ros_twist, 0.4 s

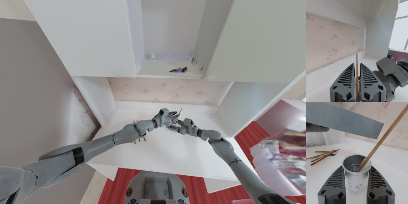R 546 -131 56, 63 68 -37, 73 -68 1, 101. L 540 -169 184, 56 -80 -23, -82 -58 0, 21. Base. Camera 55 23 699, 78 1 -63, 0 -100 -1

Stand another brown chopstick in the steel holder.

right_twist: {linear: {x: 0.000, y: 0.000, z: 0.000}, angular: {x: 0.00, y: 0.00, z: 0.00}}
right_gripper: {position: 0.095}
left_twist: {linear: {x: -0.034, y: 0.033, z: 0.004}, angular: {x: 0.00, y: -0.01, z: -0.01}}
left_gripper: {position: 0.023}
cmd_vel: {linear: {x: 0.000, y: 0.000}, angular: {z: 0.000}}
